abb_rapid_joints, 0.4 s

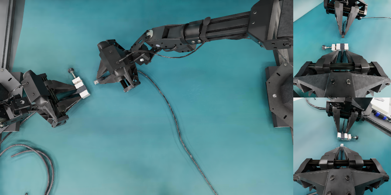R joints -17 39 3 -89 -32 51, 65 131 31, -31 76 -57, 86 49 18, 13. L joints -29 10 78 -59 -53 1, 23 215 19, 40 -70 -59, -87 -49 0, 29. Camera -128 -2 674, 20 0 -98, -2 -100 0
T_ROB_R: MoveAbsJ [-17.2,39.4,3.2,-88.6,-31.5,51.3], vmax, fine, tool0;
T_ROB_R: g_MoveTo 13.3;
T_ROB_L: MoveAbsJ [-29.0,10.4,78.3,-58.9,-53.4,1.2], vmax, fine, tool0;
T_ROB_L: g_MoveTo 28.7;

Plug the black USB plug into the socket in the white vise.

T_ROB_R: MoveAbsJ [-17.2,39.4,2.5,-88.3,-31.7,51.8], vmax, fine, tool0;
T_ROB_R: g_MoveTo 0.0;
T_ROB_L: g_MoveTo 28.0;
